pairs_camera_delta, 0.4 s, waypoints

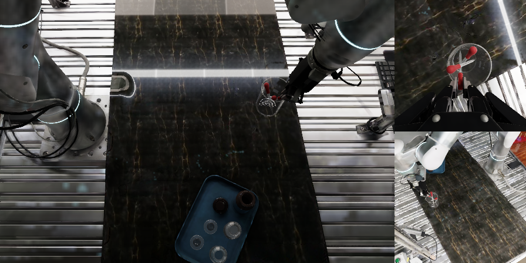R 245 -104 797, -13 26 96, 39 -87 29, 8. Camera 837, -1 -37 -93

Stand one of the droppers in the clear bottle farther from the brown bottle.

position x=+39 y=-26 z=-113 rotation rx=+0.0 ry=+1.1 rz=+0.1 grip=-8
